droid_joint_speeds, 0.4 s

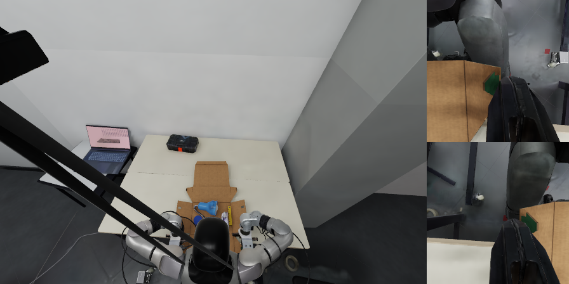R joints -75 -70 94 -12 -6 -50 69, 112 -167 39, -49 -3 -87, -6 100 -1, 0. L joints -55 81 -74 -21 9 -46 -72, 90 174 38, -47 -4 -88, -5 100 -2, 0. Camera -79 -15 1034, 69 4 -72, 5 -100 0

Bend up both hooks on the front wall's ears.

[0.00, 0.00, 0.00, -0.02, 0.00, 0.02, 0.00, 1.00, 0.00, 0.00, 0.00, -0.01, 0.00, 0.01, 0.00, 1.00]
